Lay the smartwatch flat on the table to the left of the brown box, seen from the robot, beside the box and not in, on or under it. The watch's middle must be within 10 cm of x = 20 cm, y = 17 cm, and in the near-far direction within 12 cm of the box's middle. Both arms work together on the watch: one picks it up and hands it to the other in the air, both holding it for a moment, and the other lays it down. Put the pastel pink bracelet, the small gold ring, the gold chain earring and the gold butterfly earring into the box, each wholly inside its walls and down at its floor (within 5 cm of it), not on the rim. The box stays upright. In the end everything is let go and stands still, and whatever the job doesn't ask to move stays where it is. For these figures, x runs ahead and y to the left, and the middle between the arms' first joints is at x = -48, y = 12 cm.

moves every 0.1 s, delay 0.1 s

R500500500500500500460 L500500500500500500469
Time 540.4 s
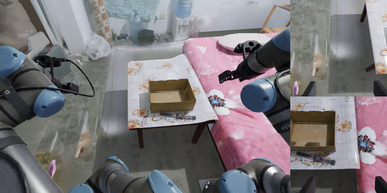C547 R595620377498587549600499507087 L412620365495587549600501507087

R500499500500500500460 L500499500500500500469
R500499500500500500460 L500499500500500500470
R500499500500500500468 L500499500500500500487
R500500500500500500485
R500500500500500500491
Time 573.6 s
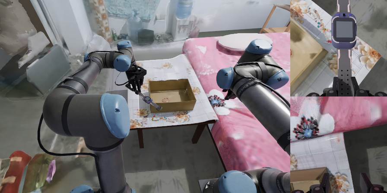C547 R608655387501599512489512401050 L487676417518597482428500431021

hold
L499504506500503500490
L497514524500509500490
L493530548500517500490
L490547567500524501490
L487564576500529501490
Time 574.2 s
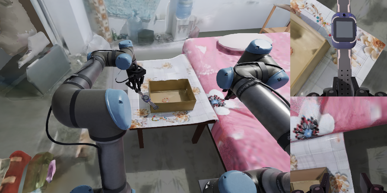C547 R608655387501599512489512401050 L485685431514597479417500444021

L487576577500532501490
L487583569500532500490
L488581557499529499490
L490570541499523499490
L493548525498515500490
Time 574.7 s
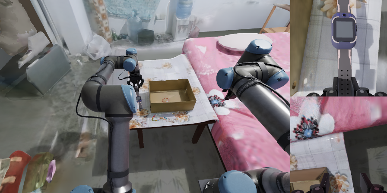C547 R608655387501599512489512401050 L480718460503597475401500488021

L496523510499507500490
L499506503
hold
hold
hold
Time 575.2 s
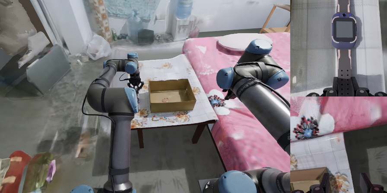C547 R608655387501599512489512401050 L479724463502597474400500494021

L499503500
L499505500
L500507500
L500506500
L500505499500500500523
L500503499500500500523
L500502499500500500523
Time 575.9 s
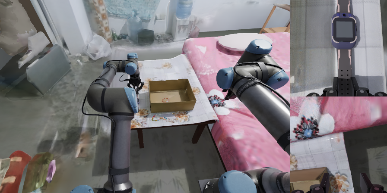C547 R608655387501599512489512401050 L479726463502597474400500494025

L500499500500500500515
L500493500
L500487500
L500485501
L500491501
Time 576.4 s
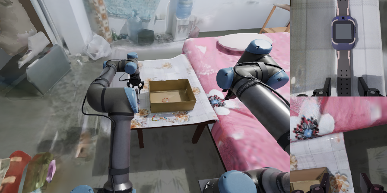C547 R608655387501599512489512401050 L479723463502596474400500494044

L500496501
hold
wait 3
L490492498
L464472491
L429445478
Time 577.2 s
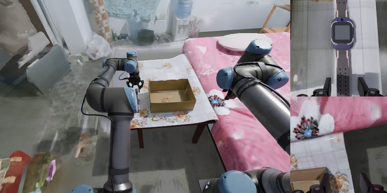C547 R608655387501599512489512401050 L475719462502597474400500494044

L399423460
L385412440
L424442455
L428446444
L430449432
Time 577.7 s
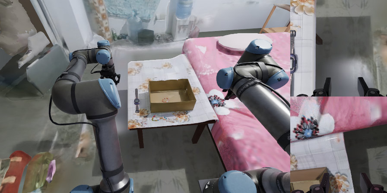C547 R608655387501599512489512401050 L437690444502597474400500494044

L415437407
L440453421
L465473447
L485489475
L497498493
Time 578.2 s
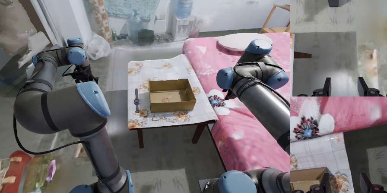C547 R608655387501599512489512401050 L411670414502597474400500494044

hold
hold
hold
R500500500500500500483
R500499500500500500483
R500499500500500500484
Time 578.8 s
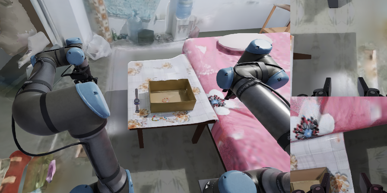C547 R608655387501599512489512401041 L411670413502597474400500494044

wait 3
R496507504500497499500
R484525512501490498500
R469549520502481496500
R458565522502475494500
R455570518502473494500
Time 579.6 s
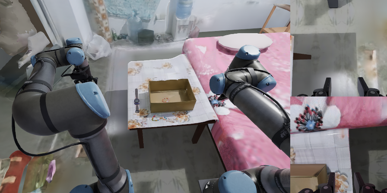C547 R598669393502599514508514401032 L411670413502597474400500494044

R460561511502476494500
R472542504502483496500
R487520501501492498500
R497505500
hold
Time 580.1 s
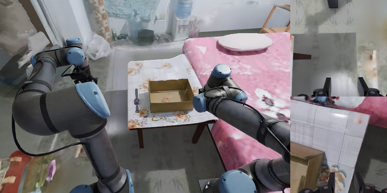C547 R587686396504598517532515406032 L411670413502597474400500494044

hold
hold
R500501501500498500500
R497505503501495499500
R493511507501489498500
R488518510502484497500
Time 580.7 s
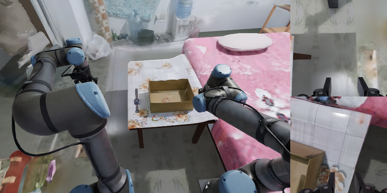C547 R586687397504598518537515408032 L411670413502597474400500494044

R485523512502478496500
R482527513502474495500
R480530513502471494500
R478533513503469494500
R477534511503468494500
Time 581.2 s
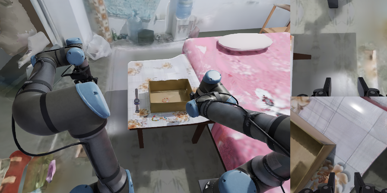C547 R579698402503597522568514428032 L411670413502597474400500494044

R477535510503467493500
R477534507503467493500
R479533505504467493500
R480530503504469493500
R482528502503472493500
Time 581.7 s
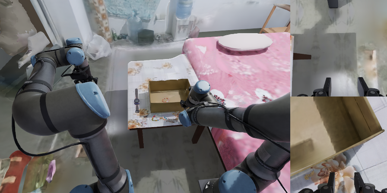C547 R569712406500596529595509472032 L411670413502597474400500494044

R484524501503476494500
R488520500502480495500
R491514499502485496500
R495509499501491497500
R498504499501496499500
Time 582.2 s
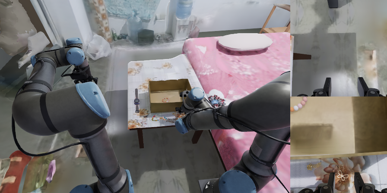C547 R562722407498595532600501506032 L411670413502597474400500494044

hold
hold
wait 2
R500502501
R500504501
R500505501
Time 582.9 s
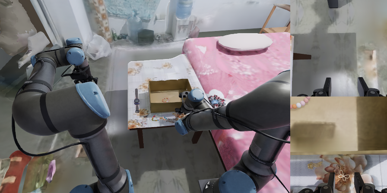C547 R562722407498594533600500506032 L411670413502597474400500494044

R500504501
R500504501
R500503501
R499503501
R499502502
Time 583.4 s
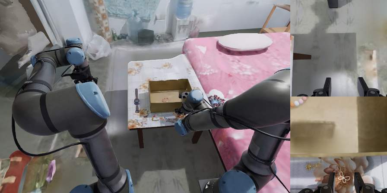C547 R562724407498594533600500506032 L411670413502597474400500494044

R499503502
R500503502
R500503501
R500502501
R499502501
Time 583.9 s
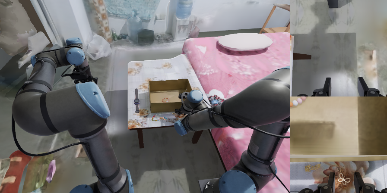C547 R562725408498594533600500506032 L411670413502597474400500494044

R499503501
R499503501
R499502501
hold
hold
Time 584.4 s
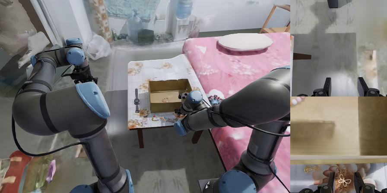C547 R562726408498594533600500506032 L411670413502597474400500494044

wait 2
R500500501500500500467
R500500500500500500467
R500500500500500500469
R500500500500500500477
R500500500500500500477
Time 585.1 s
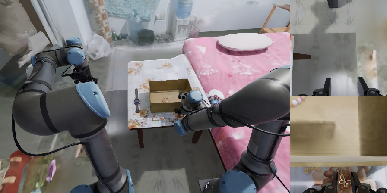C547 R562726408497594533600500506023 L411670413502597474400500494044

R500500500500500500477
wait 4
R500498499
R500496498
R500496498
R500498499
hold
hold
R500495500
R500483501499500499490
